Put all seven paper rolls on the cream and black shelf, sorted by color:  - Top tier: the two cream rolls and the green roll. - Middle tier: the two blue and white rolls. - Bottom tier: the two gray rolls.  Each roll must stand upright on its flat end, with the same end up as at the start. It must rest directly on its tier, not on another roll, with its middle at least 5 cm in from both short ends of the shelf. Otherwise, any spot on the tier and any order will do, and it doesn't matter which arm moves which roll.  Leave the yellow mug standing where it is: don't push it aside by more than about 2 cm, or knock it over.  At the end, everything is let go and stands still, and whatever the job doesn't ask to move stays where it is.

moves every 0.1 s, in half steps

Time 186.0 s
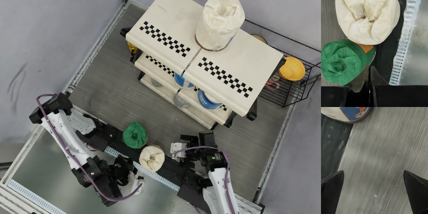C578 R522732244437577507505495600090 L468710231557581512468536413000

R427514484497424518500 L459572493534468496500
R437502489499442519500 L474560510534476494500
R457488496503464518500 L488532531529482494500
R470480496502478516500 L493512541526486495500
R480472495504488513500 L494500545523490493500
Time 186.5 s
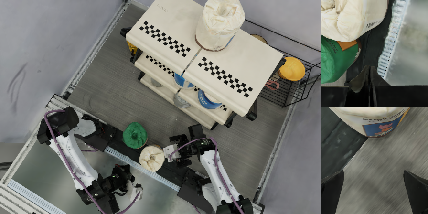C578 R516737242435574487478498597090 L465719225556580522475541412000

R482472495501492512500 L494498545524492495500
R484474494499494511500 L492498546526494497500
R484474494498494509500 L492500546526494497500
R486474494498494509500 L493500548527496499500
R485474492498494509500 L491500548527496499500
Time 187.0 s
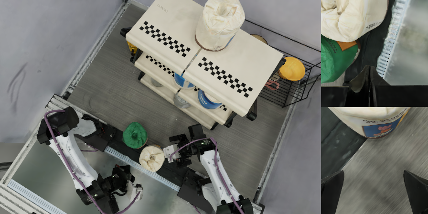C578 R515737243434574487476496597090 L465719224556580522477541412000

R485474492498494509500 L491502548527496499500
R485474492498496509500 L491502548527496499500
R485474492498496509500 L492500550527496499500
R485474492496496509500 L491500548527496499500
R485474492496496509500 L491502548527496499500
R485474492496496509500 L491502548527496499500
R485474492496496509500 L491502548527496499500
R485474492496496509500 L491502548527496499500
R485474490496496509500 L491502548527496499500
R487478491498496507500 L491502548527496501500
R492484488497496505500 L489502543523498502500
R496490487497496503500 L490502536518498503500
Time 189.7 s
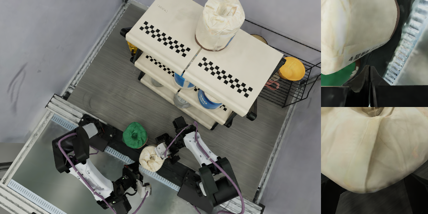C578 R497741239427554459451499587090 L474735228560568543490559420000

R465484458491502507500 L539476549511502495500
R466478456486502510500 L538468554516500489500
R472474454481500512500 L537462556521500486500
R473470449477498515500 L542456559524498481500
R493458448477500513500 L550444558522498475500
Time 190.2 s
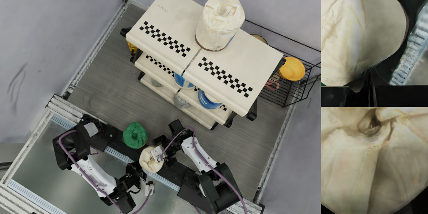C578 R494741238427555460451498587090 L477735229560568542488560420000

R512446447474504512500 L558432558520500469500
R519428457478508510500 L567418560517498466500
R522412467482510511500 L568410562515498465500
R511410474488510516500 L559412560513496467500
R503412480491508519500 L551418556512496469500
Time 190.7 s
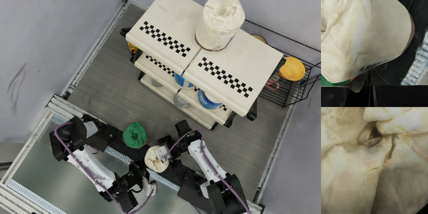C578 R500735237425556465458501591091 L483726231567564539492558419000

R490428480489504520500 L540436551514494475500
R483442478489502520500 L533452549515492479500
R479452477489500520500 L527464544516492483500
R479456477489500520500 L527468542514492484500
R479456477489500520500 L527468542514492484500
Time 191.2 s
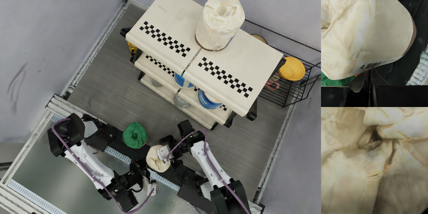C578 R501732238425556466459500591091 L484723232569562538493558419000

R479456477489498520500 L527468542514492484500
R479456477489498520500 L527468542514492484500
R479456477489500520500 L527468542514492484500
R479456477489500520500 L527468542514492484500
R477456477489500520500 L525468543514492484500
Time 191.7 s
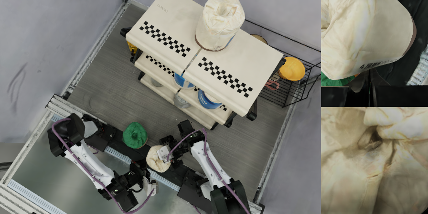C578 R501732238425556466459500591091 L484723232569562538492558419000

R486432473481508520500 L534442544511494480500
R494406466475516522500 L543418548510496476500
R502370470474526524500 L551378554504498470500
R505344474472534527500 L554350557499500467500
R504324476473540531500 L554328559494502464500
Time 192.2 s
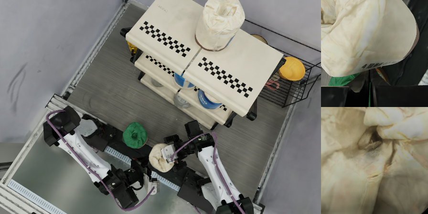C578 R505723239422557474468500595091 L488714235573559536494558418000

R504314478472544533500 L552320558490504463500
R503314482474548534500 L552322550483508463500
R502316485476548534500 L553326539478514467500
R505326490481550528500 L555330532476518465500
R511334495483552521500 L557334525474522466500
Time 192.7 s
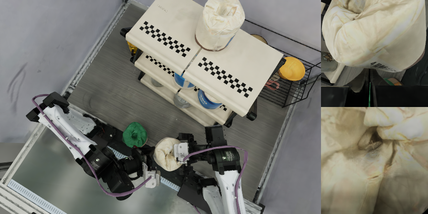C578 R511692243414551503503498600091 L495681246584547527500549413000

R513338501485554521500 L562334520475526463500
R514342506490554522500 L565336515477528463500
R515346515493552521500 L567342510483532461500
R517350522498552521500 L570346503484534459500
R520352542502550522500 L582362495489538462500
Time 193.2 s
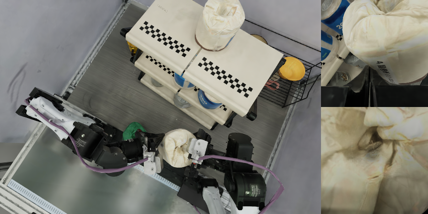C578 R517665247418546534538499593091 L504653257593531520506541409000

R522350562507548523500 L594378486494540466500
R529350571513548523500 L598388485499542467500
R532350576517548522500 L599396484503542468500
R537350577523548523500 L599406476503548468500
R539344578531546520500 L600408471505552467500
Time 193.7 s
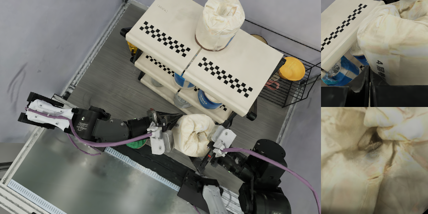C578 R524642256429539559565503576091 L516629270597509522517539409000

R548344588538546518500 L606418472504556470500
R557348596540544516500 L614432476506556471500
R566368608539542512500 L618460485502552477500
R572386613537538506500 L620486491497552482500
R572412613534532501500 L616514490495552491500
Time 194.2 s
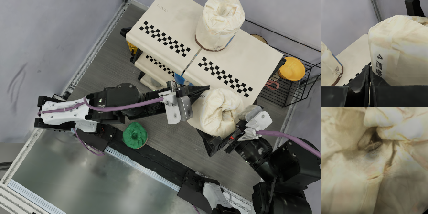C578 R534626270445531577582504557091 L531611286597486520524536410000

R571426611532528497500 L610530485493552496500
R567440604531522493500 L600540471489556499500
R562442594535518490500 L590542458488558501500
R556446586534514488500 L578542446488558501500
R550450581535512486500 L570544440488558503500
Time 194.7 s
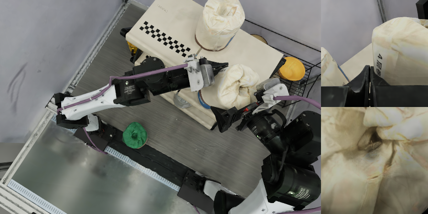C578 R545628283454534582588506546091 L543613300596482520525531409000

R545452577535508484500 L562544434488556503500
R544454575533508484500 L559544431489556505500
R542470575527506486500 L559560431490554509500
R542488580523506487500 L561574430489552513500
R536502569519504488500 L555600424491550519500
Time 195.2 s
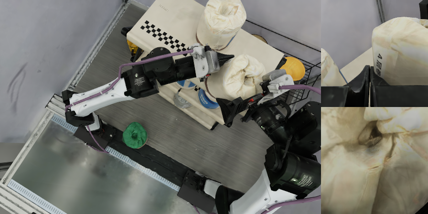C578 R550629289458534584590504543091 L549615308596479518524527407000

R530514560514504490500 L550622415493550525500
R525510551514504490500 L547614403494552523500
R521502544512502490500 L541596390494554523500
R517496539514502490500 L539582381495554524500
R517494537512502490500 L536580377496556524500
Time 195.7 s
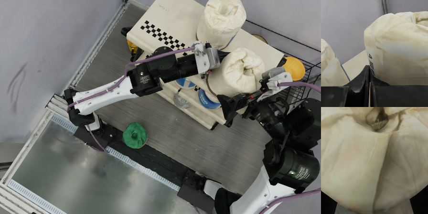C578 R551631291459534585590504542091 L550620312595478521526525407000

R517496537512502490500 L536580377496556524500
R517496537512502490500 L536580377496556524500
R517494537512502490500 L536580377497556526500
R517494537512502490500 L536580377497554526500
R512496528509502493500 L527558411497540520500
R509498516505502496500 L520536446499524511500
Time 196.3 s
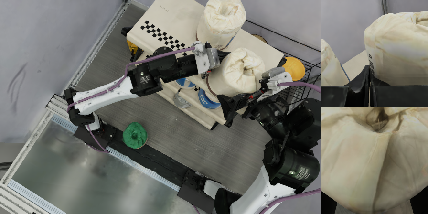C578 R551631291459534585590504542091 L550620312595478521526525407000

R505498509503500497512 L511518472500512506500
R500500500500500500512 L501502498500502500500
R507498481498500501509 L496500509
R517498464498498501500 L492496523501506502500
R518490447497502497500 L477496521497510505500
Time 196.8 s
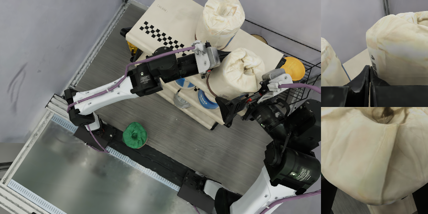C578 R552631289457534584590505544103 L550621313595479523527524407000

R517486437498508494500 L465494516493514506500
R498486436499510488500 L448494494488518510500
R489492439498512486500 L435490469486522508500
R483494440498516484500 L420484452484524509500
R479494442499518482500 L410480447483522507500
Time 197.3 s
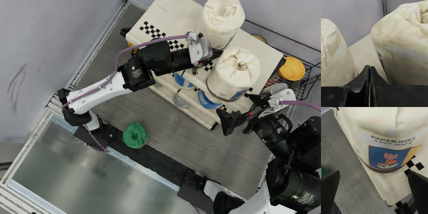C578 R550629280461537584591502541103 L543623315597488520522517404000

R473502443494520481500 L402494443478522510500
R472514446489526482500 L401516439473524516500
R460538447480528487500 L388544428463526523500
R454556447473530491500 L372558418456528527500
R450574450467532495487 L365568414452526528500
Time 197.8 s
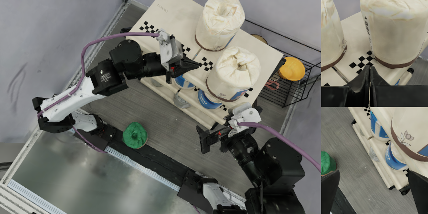C578 R534632267464546581590496543101 L524626305599500513513500401000

R452580457468536497487 L365570414449526527500
R451590466468540497491 L375586421448524528500
R449596473470544496500 L386608429444524531500
R441606475472550496500 L393634439439522534500
R433612476476554495500 L396648442435520535500
